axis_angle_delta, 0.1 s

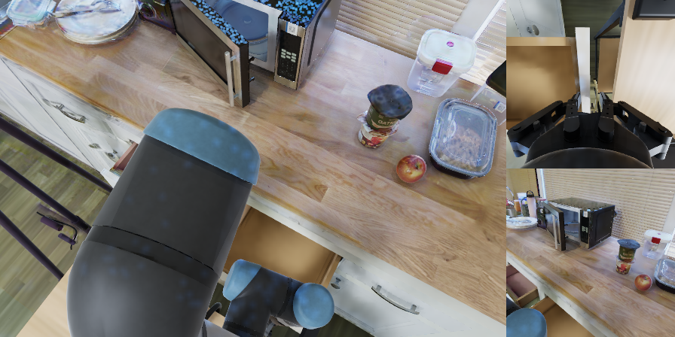R 185 -225 -79, -6 25 -97, -100 0 6, 39. Camera 81 -239 879, 39 23 -89, 51 -86 0

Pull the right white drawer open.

position: -0.8 0.0 0.1; rotation: -0.10 1.00 -0.01 0.9; gripper: 3.9
